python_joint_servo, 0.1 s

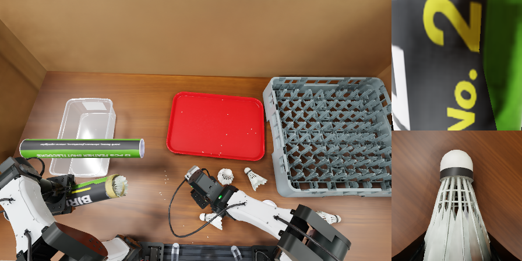R joints 53 99 47 -13 5 8, 222 31 23, 30 28 -91, 69 -73 1, 41. L joints 54 90 69 -72 2 -48, 162 448 134, 0 -7 -100, 98 19 -1, 68. Camera 75 54 891, 41 0 -91, 3 -100 1
right.servo_j([0.926, 1.733, 0.816, -0.232, 0.086, 0.147])
right.gripper.move(0.041)
left.servo_j([0.940, 1.568, 1.203, -1.265, 0.038, -0.833])
left.gripper.move(0.068)

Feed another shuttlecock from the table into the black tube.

right.servo_j([0.938, 1.647, 0.931, -0.381, 0.089, 0.114])
right.gripper.move(0.037)
left.gripper.move(0.027)
